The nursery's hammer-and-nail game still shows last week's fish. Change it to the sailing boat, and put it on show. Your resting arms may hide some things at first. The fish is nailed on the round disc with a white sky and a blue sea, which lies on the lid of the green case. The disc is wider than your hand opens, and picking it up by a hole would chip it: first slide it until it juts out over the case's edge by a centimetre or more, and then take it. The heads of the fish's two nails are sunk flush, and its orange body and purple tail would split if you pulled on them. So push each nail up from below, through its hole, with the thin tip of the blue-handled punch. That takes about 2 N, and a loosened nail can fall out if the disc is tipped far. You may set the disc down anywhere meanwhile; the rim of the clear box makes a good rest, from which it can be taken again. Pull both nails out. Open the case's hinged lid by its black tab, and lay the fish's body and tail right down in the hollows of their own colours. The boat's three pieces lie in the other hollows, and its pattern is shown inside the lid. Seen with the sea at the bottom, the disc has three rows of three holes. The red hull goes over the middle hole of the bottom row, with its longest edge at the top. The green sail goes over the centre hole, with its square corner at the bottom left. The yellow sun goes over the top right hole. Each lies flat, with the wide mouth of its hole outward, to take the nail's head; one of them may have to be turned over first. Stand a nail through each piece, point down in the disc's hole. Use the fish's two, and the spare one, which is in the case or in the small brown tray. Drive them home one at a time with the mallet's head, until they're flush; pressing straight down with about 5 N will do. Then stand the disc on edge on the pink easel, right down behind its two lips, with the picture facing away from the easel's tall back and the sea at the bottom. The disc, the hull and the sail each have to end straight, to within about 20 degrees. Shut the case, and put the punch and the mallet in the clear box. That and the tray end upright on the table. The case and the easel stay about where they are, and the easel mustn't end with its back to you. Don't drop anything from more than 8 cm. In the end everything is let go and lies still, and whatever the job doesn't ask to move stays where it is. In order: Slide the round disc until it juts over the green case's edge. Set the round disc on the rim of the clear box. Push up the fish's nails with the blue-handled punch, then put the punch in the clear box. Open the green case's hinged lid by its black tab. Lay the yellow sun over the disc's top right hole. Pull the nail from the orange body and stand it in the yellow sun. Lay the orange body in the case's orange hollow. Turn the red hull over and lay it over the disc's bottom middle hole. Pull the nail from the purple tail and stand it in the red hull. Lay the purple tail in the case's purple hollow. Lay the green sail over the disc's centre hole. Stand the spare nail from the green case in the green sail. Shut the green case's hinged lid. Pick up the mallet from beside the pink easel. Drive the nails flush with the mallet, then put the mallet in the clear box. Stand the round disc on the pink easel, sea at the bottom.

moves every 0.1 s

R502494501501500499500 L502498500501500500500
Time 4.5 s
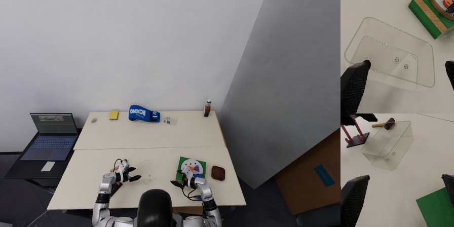C547 R508731336414534539549530582083e556719275 L451730342580546539558460429082e418710280

R505487502502500498500 L504496499503501500500
R516480503501501494500 L511494499507502503500
R525477504500502491500 L515494499511503506500
R535481502498503487500 L519494500515503508491
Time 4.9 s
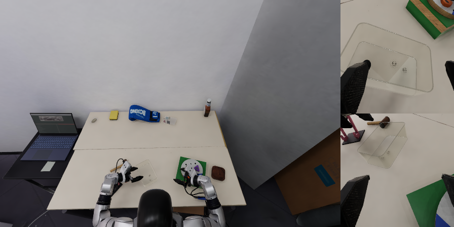C547 R514725337418541540553525581083e559715277 L455729341579546540557468424080e418712279

R538486500497503485500 L519494501517503508491
R533491499498503487500 L516494502515503507494
R534496499498503487500 L516495502515503507493
R539500500497503485500 L518497501516503508494
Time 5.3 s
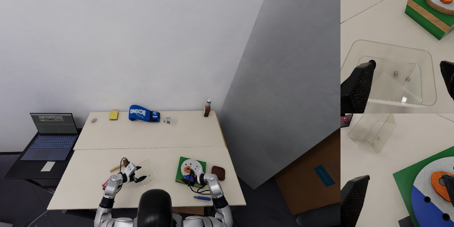C547 R526723336427555540558519579083e565707277 L461728342577545546556487418069e420714278

R535501501497503486500 L516497500514503507500
R536502502498504486500 L517496500515503507494
R538505502497504486500 L518496500515503507494
R538505502498504486500 L517497500514503506500
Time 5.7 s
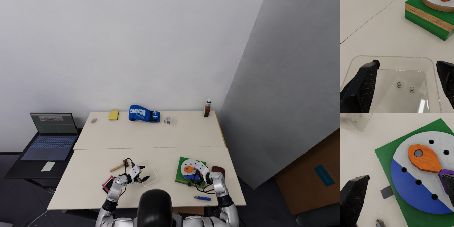C547 R538724336439569539563512577083e569699276 L467727342574543551554506416063e421716276

R537509502498504486500 L518496501516503508494
R539513501497504485500 L521495501518503509495
R530510502498503489500 L518495499514503507500
R521507503500502492500 L519495499515503507494
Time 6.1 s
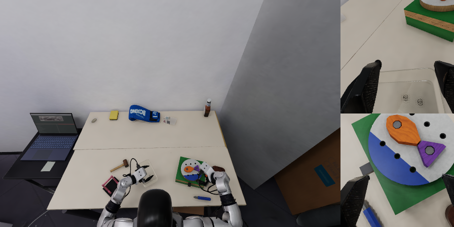C547 R548728336450578538566505575083e570696275 L472725343572541556550526417057e423717276

R515505503501502495500 L521494500518503508494
R512502503501502496500 L525495499521504509491
R509500503501502497500 L525496499522504510494
R506498502 L525498499522503510492
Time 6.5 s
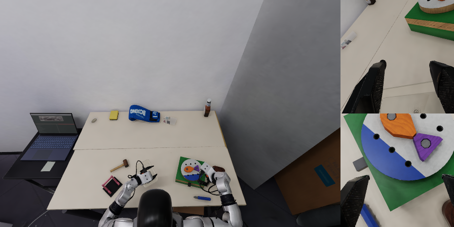C547 R550730336452579538566504575083e570696274 L479724343570535563543549424046e424719276

R505497502 L525499499522503511495
R505497502 L525498498522504511494
R505497502 L526498498522504511500
R504497502 L526499498522504510500
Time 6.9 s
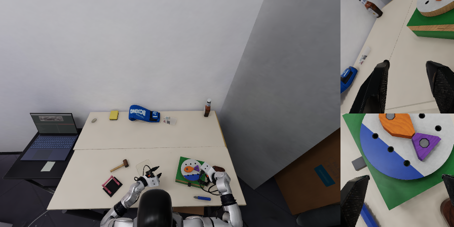C547 R550730336453579539566503575083e570696274 L487724343568528568533572438040e426720278

R503498502 L525500498522504510500
R502499501 L524501498522504510500
L524501498522504510500
L524501498522504511500
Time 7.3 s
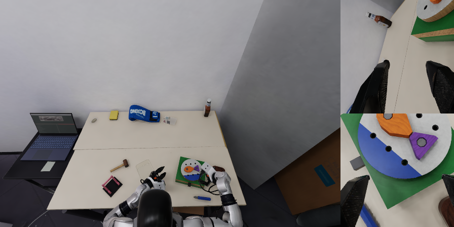C547 R551729336454579539567502574083e570695274 L494724344567518572521588458040e429721280

L523502498522504511500
L516501498515503507500
L514501498513503506500
L514500498512503505500
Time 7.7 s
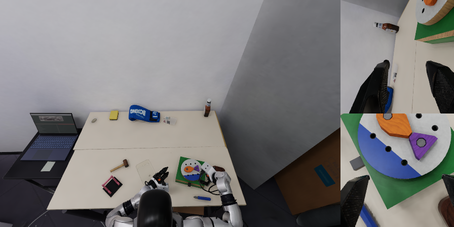C547 R551729336454579540567502574083e570695274 L499725344568512573510596474040e431722282

L515500498513503506500
L512499497510503504500
L510499498509502503500
L510499498509502503500
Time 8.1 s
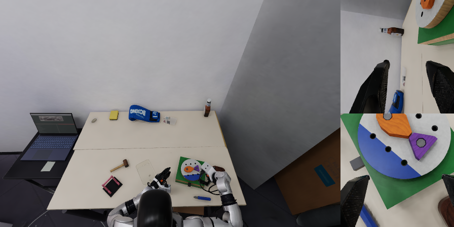C547 R551729336454579540567502574083e570695274 L502726344569508572504599485040e433722284

L512499498510502504500
L511499498510502504500
L509498498509502503500
L506498499508501502500
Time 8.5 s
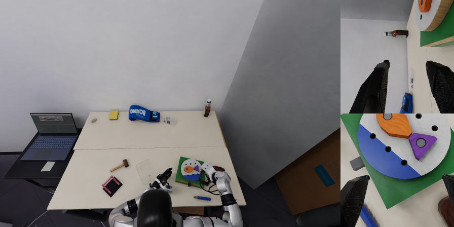C547 R551729336454579540567502574083e570695274 L504727344569504572499600495040e434722285

L505497499505501501500
L504497498503501500500
L504496498
L504496498
L504497498
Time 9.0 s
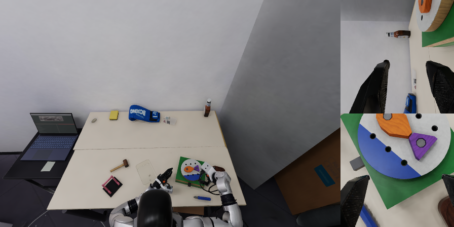C547 R551729336454579540567502574083e570695274 L505726344570503572498600498040e435722285

L503497498
L502498499
L501498499
hold
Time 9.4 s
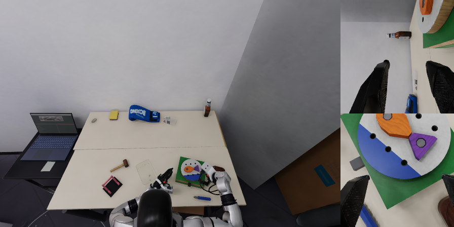C547 R551729336454579540567502574083e570695274 L506726344570502571498600498040e435722285

hold
hold
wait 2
R500506498 L502506500
R500513497498501501500 L503511499499500500500
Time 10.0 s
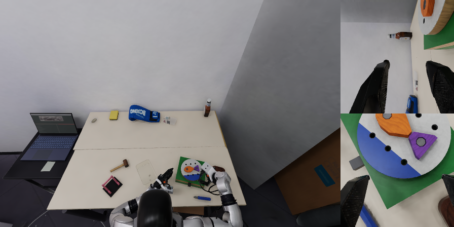C547 R551730336454579540568502574083e570696274 L506726344570502571499600499040e436723285

R499518499499500501500 L505518502499499501500
R498521502500500501500 L505521504500498501500
R495520503 L506524506501497500500
R491518503501498500500 L506524509501497500500
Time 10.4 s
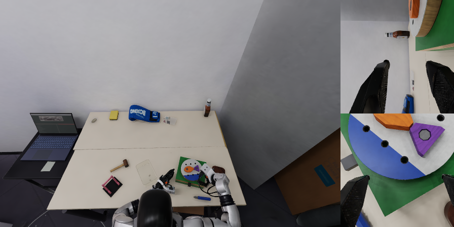C547 R550736337454579540568503573083e569699274 L508732345568501573500600499040e439724285

R487512503 L506520509
R484507504 L506515509
R481504504 L504509506
R477503503 L502507504
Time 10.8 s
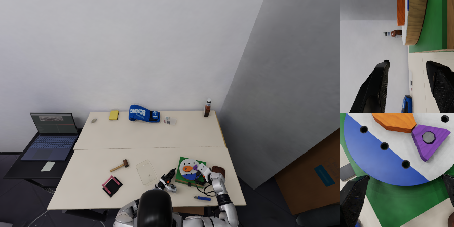C547 R546738339454579541568501573083e568701276 L510737348568501574498600500040e443725287

R482503501 L500504502
R483503500 L500503501
R483503500
R482502500
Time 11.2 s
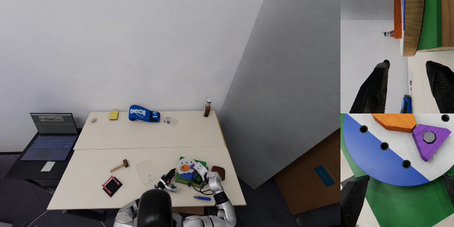C547 R542738340455579542568500573083e567703279 L510737348568501574498600500040e444725287

R486502499
R487502499
R486502499
R485502499
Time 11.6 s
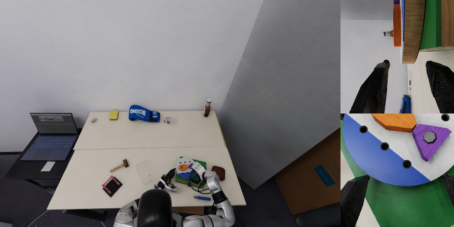C547 R540738341456579542568500573083e566703280 L510738348568501574499600500040e444725287

R485502499
R486502499
R489502499499499501500
R492502499
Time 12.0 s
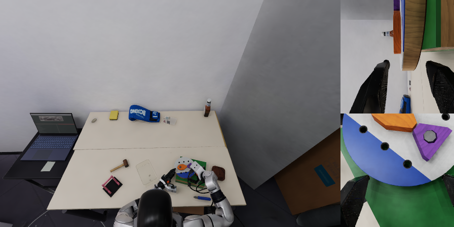C547 R538738342456580542569500573083e565704281 L510738348568501574499600499040e444725287

R493502498
R493502498
R493501498
R493501498
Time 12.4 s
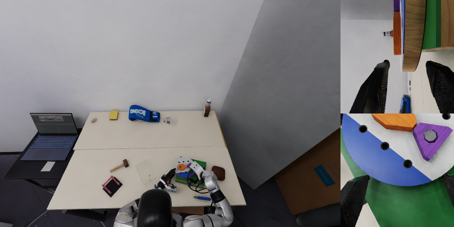C547 R537738342456580542569500573083e565704282 L510738348568501574499600499040e444725287

R494501498 L500500500499499500460
R496501498 L500500500500499500460
R497500499 L500500500500500501475
R498500499 L501499499500500500485
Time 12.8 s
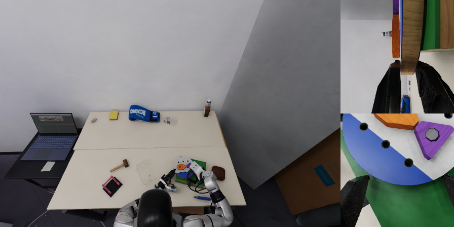C547 R537739341456580541568500573083e565704282 L510738348568502574499600499016e444725287

R498500499 L500499499500500500485
L500499500500500500485
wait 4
R501496498
R503492497 L500499500
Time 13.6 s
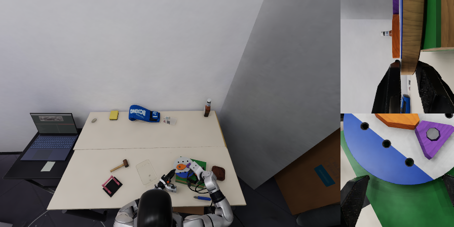C547 R536738341455580540568501574083e565704281 L510738348567502574498600499016e444725287

R506485490500498500494 L499499499
R510481485501497499494 L498500499
R513482475503494499481 L496496497500499499490
R516486470504492500484 L495492496
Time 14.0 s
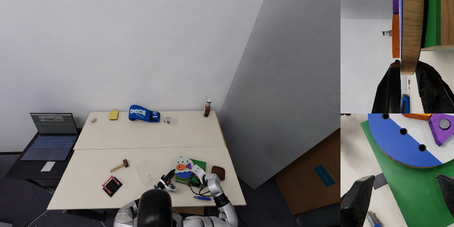C547 R538735332450579535562505578067e568701275 L509737347567503574498600498016e443725286

R513487476505492500491 L495491496
R514488479506492499481 L493486493501499498490
R517492476506491499482 L490481489501499496490
R521496471505491498490 L489477487501499495490
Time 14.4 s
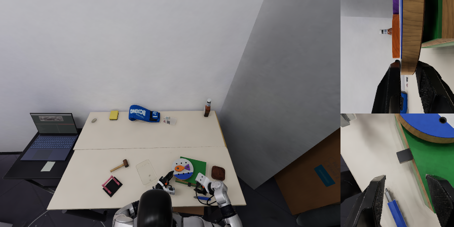C547 R541733320442577528551507586045e570699263 L507735344566504575500600495016e439725283

R522502474506488498489 L485473484501499493490
R522510475505486497490 L481470480501500492490
R520512482504489497495 L484473483501500492490
R520520488502491497500 L483471484501500491490
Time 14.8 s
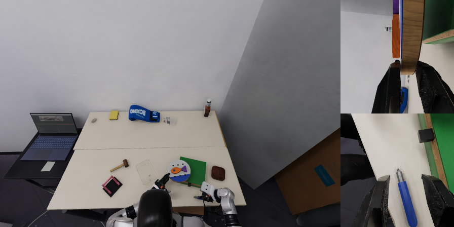C547 R545735311437575522536503593036e568699255 L501728338566501575506600493016e432723278

R520527492501492497500e501497501 L480470483500500490490
R518526493499495497500e503494503 L480476486500500492490
R514520496499497497500 L481473485500501491490
R511515500499499498500 L479471483500501490490
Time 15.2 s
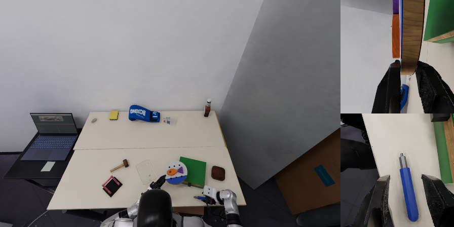C547 R549742309436575517528502596036e569699256 L494722332566498575514599490016e425720272

R511512501 L481475486500500492490
R510509499498501497500e503491504 L482473486500500491490
R508505499499502497500e504488502 L482474486499501492490
R506503501 L481475485499501493490
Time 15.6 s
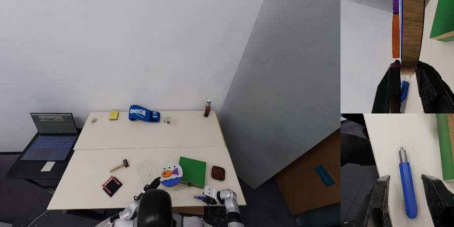C547 R550744309437576515526503597036e569698257 L487715327566496575520597487016e419715266

R505502502 L486475487500501493490
R506502501 L489479489500500493490
R505502501 L490483491500500495490
R504501500 L492486493501500496490
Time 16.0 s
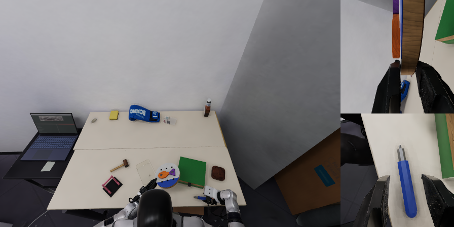C547 R551745309438577516527502596036e569697257 L483710324566494575525596485016e415710263

R502500500e503492502 L493488494501500496490e497494489
Re503491503 L494489495501500496490e499497488
L496491496
L497492496
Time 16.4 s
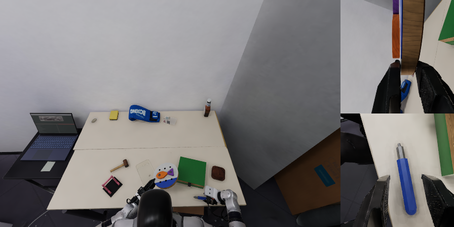C547 R552745309439577516528502596036e570695258 L481707322566492575528595486016e414708260

L497493495500500498490
L495494495
L497494496
L498495498
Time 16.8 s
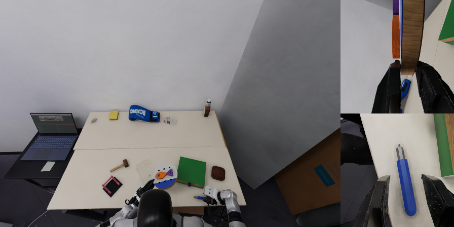C547 R552745309438577517528502596036e570695258 L480706321566492575528595485016e413706259

L499496498
L499497499
L499498499
L499498499
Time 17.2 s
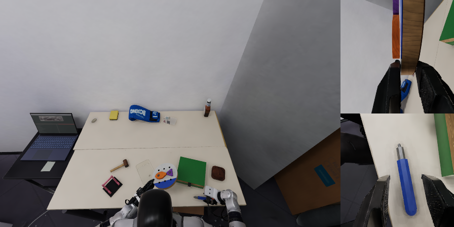C547 R552745309438577516528502596036e570695258 L480706321566492575529595485016e413706258

L499498499
L500499499
hold
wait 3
R499504501500498501500
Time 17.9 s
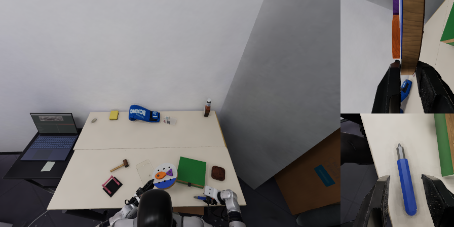C547 R552745309438577516528502596036e570695258 L480705321566491575530594486016e413706258

R497507501500496501500
R495512501500493501500
R495515499499491500500
R495515499499491500500
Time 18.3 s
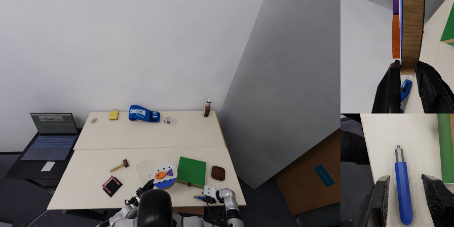C547 R550748311436576513521501598036e570698261 L480705321566491575530594485016e413706258

R497511497498494499500
R498510497498496499500e501500506
R498509498499496500500e501499506
R497509501500496500500
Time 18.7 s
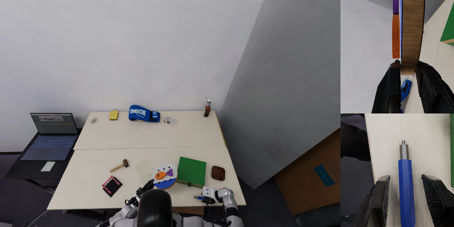C547 R550751310436577508515503599036e570699263 L480705321566491575530594485016e413706258

R496508501500497501500
R497507500
R499506499500498499500
R500504499
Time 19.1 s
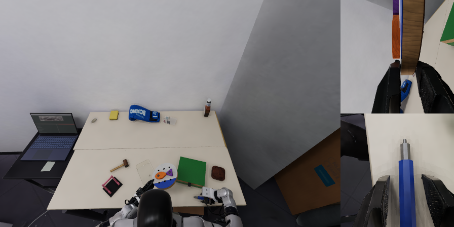C547 R549753310436577506513503599036e569700264 L480705321566491575530594485016e413706258

R500502500
hold
R499501501501499500465
R499501501501499500465
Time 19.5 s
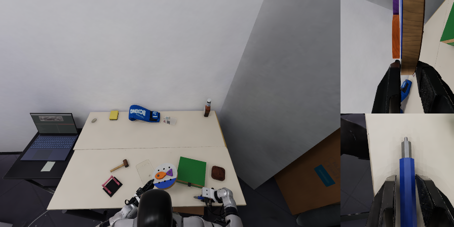C547 R549754310436577506513503599019e569700264 L480705321566491575530594485016e413706258

R499501501500499500479
R499500501500499500485
R499501500500500500485
R500500500500500500485
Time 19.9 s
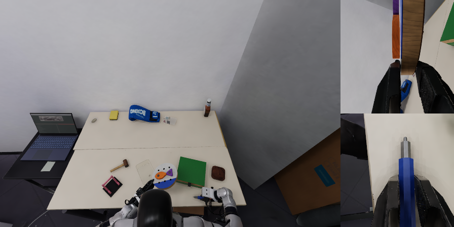C547 R549754310436577506512502599016e569701265 L480705321566491575530594485016e413706258

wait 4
R499496500
R498492500500500501490
R491485503502501506490
R485478507504503511490
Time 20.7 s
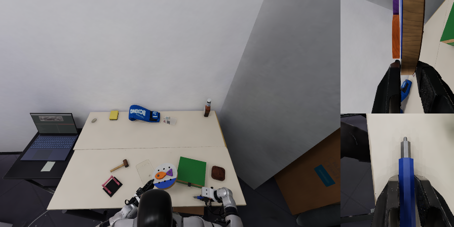C547 R548751310434575507513502599016e569700264 L480705321566491575530594485016e413706258

R478475510506504517490
R473474512508504520490
R470474513508504523490e498505498
R469474511508503523490e498506499
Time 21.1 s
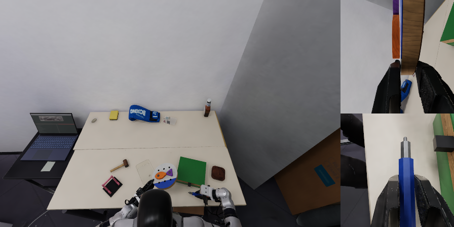C547 R539744313419557515518499598016e568702263 L480705321566491575530594485016e413706258

R469475510507504523490
R469475511507504524490
R470475511507504523490
R471475511508504523490
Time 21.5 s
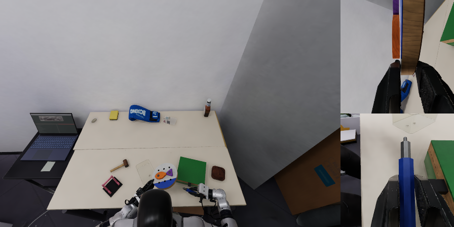C547 R528737317408532523524497597016e566707262 L480705321566491575530594485016e413706258

R471474510508504523490
R471473510508505523490
R471473510508504523490
R471473509508504523490
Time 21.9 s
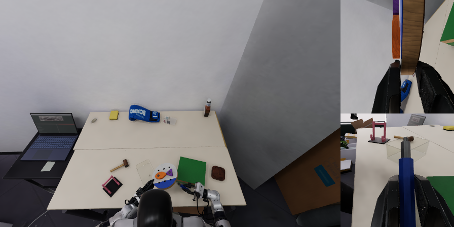C547 R518729320405505531531497595016e562713261 L480705321566491575530594485016e413706258

R472474510507504523490
R473475509506504523490
R475476508506504522490
R476477507506504520490
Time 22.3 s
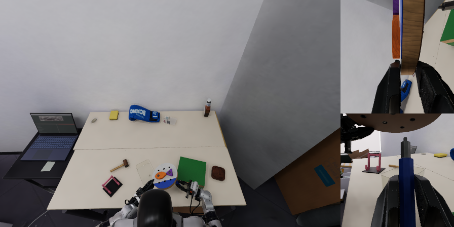C547 R510722324410478537538500593016e555720262 L480705321566491575530594485016e413706258

R482482504505503515490
R488486502505501510490
R493492500503500505490
R495494499502499502490
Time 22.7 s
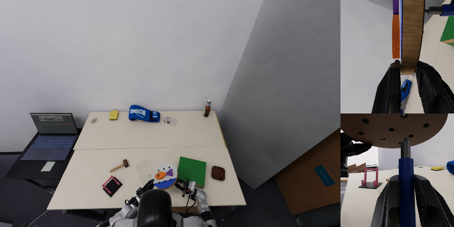C547 R506719325414467539541500591016e551723263 L480705321566491575530594485016e413706258

R497496498
R497496498
R497497498
R497497498
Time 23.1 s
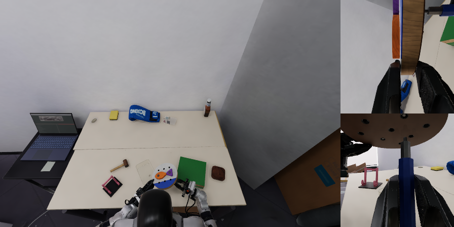C547 R506719325414467538540500591016e551723263 L480705321566491575530594485016e413706258

R497497498
R498498499
hold
hold
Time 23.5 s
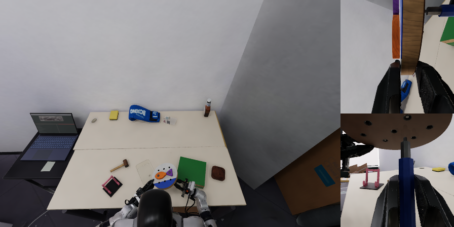C547 R505718325413467537540500592016e552723263 L480705321566491575530594485016e413706258

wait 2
R501499500
R501498500
R501497500
R501496500
R501496500
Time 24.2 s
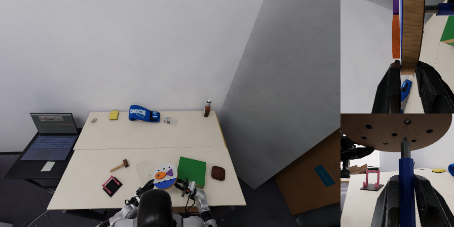C547 R506717325413466537539499592016e552723263 L480705321566491575530594485016e413706258

R502496500
R502496500
R502497500
R502497500
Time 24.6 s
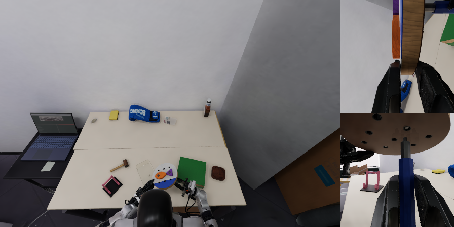C547 R506715325413466537539499592016e553722263 L480705321566491575530594485016e413706258

R502497500
R502497500
R501497501
R501498501
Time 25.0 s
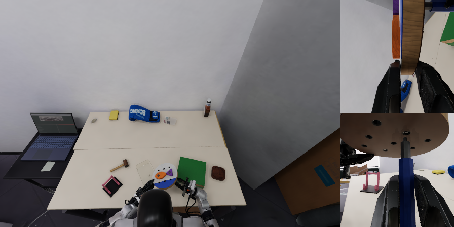C547 R506714325413466537539499592016e553722263 L480705321566491575530594485016e413706258

hold
R501499500
R501498500
R500498500
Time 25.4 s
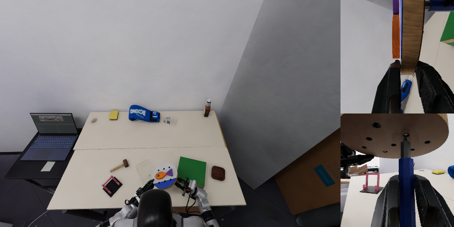C547 R506714325413466537539499592016e554722263 L480705321566491575530594485016e413706258

R500498500
R500497500
R500497500
R500496501500500500490
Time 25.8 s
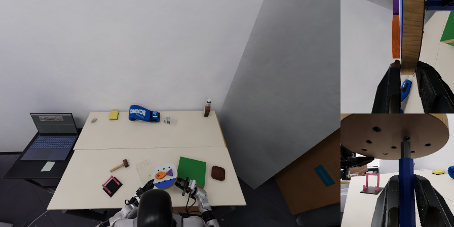C547 R506713325413466537539500592016e554721263 L480705321565491575530594485016e413706258

R499496501
R499494501
R498492501
R499493501
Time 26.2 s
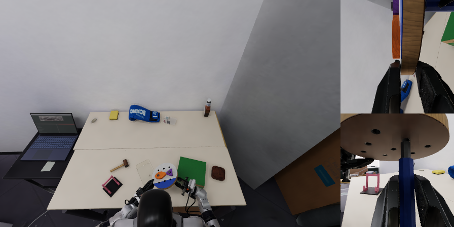C547 R505711325413467537539500592016e555721263 L480705321565490575530594486016e413706258

R499494502
R500496502
R500497501
R500497501
